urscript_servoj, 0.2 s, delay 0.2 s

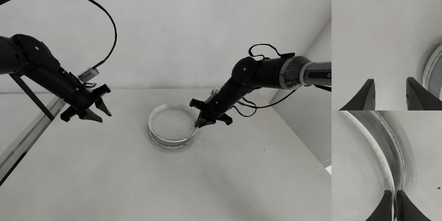R joints 18 116 -82 26 53 17, 385 -94 72, 8 38 -92, -23 -89 -39, 2. L joints -2 101 -75 -23 59 -24, 375 220 125, 17 -31 -94, 49 -80 35, 25. Camera 87 21 430, 71 0 -70, 0 -100 0
servoj([0.3143, 2.0188, -1.4381, 0.4569, 0.9174, 0.2940]) # right
rq_move(248) # right
servoj([-0.0311, 1.7697, -1.3143, -0.3948, 1.0347, -0.4172]) # left
rq_move(182) # left

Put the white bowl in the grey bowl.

servoj([0.3304, 2.0581, -1.4432, 0.4601, 0.8772, 0.2930]) # right
rq_move(255) # right
